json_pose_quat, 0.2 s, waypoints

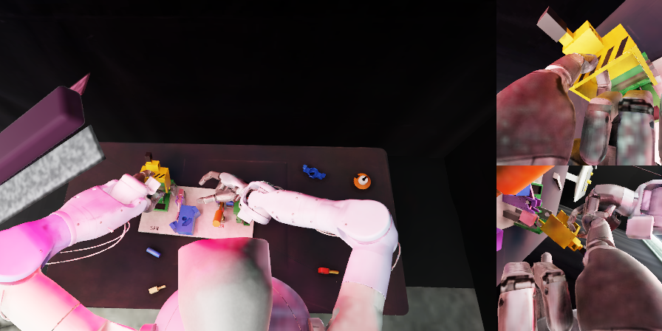R 452 100 140, -19 89 -42, -89 2 45, 67, tips -60 -50 201, -58 -130 203, -28 -74 101, -8 -76 93, 11 -84 84. L 519 269 148, 87 -30 -40, -43 -3 -90, 4, tips -41 89 189, -42 101 189, -28 79 96, -7 80 91, 12 87 82. Camera 74 -35 1201, 41 -1 -91, -3 -100 0
{"right": {"position": [0.452, 0.100, 0.140], "rotation": [0.220, -0.495, 0.680, 0.494], "gripper": 0.067, "thumb": [-0.060, -0.050, 0.201], "index": [-0.058, -0.130, 0.203], "middle": [-0.028, -0.074, 0.101], "ring": [-0.008, -0.076, 0.093], "little": [0.011, -0.084, 0.084]}, "left": {"position": [0.519, 0.269, 0.148], "rotation": [0.278, -0.539, 0.639, -0.473], "gripper": 0.004, "thumb": [-0.041, 0.089, 0.189], "index": [-0.042, 0.101, 0.189], "middle": [-0.028, 0.079, 0.096], "ring": [-0.007, 0.080, 0.091], "little": [0.012, 0.087, 0.082]}}

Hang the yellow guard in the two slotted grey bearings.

{"right": {"gripper": 0.070, "thumb": [-0.060, -0.051, 0.201], "index": [-0.057, -0.130, 0.203]}, "left": {"position": [0.519, 0.269, 0.145], "rotation": [0.279, -0.537, 0.639, -0.475], "gripper": 0.000}}
